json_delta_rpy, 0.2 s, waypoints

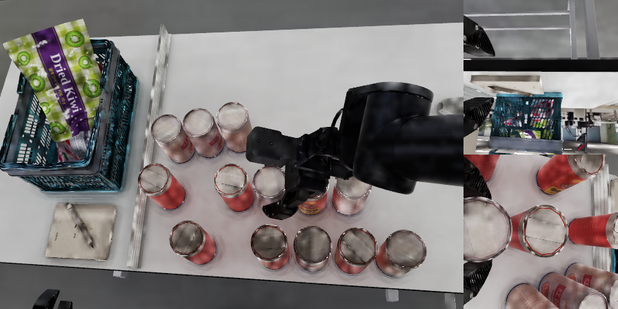R 397 -142 73, 2 53 -85, 100 -5 -1, 73. L 183 289 32, 95 -4 -31, 31 -2 95, 54. Camera 145 -206 866, 38 16 -91, 3 -99 -16

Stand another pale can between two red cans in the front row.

{"right": {"position": {"x": -0.2, "y": -1.7, "z": -0.8}, "rotation": {"roll": 0.0, "pitch": -0.1, "yaw": 0.0}, "grip": 0.80}, "left": {"position": {"x": -0.2, "y": 0.0, "z": -0.2}, "rotation": {"roll": 0.0, "pitch": -0.1, "yaw": 0.0}, "grip": 0.55}}
